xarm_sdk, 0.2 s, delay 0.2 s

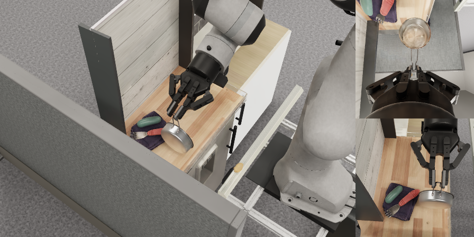R 322 129 208, -1 94 -34, -100 0 4, 14. Camera -63 650 1109, 34 -46 -82, -81 -59 0
arm.set_servo_cartesian([322.2, 128.8, 207.8, 173.4, 70.1, -96.2])
arm.set_gripper_position(137)

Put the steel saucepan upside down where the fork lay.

arm.set_servo_cartesian([323.1, 139.9, 170.6, -68.0, 89.6, 21.9])
arm.set_gripper_position(0)
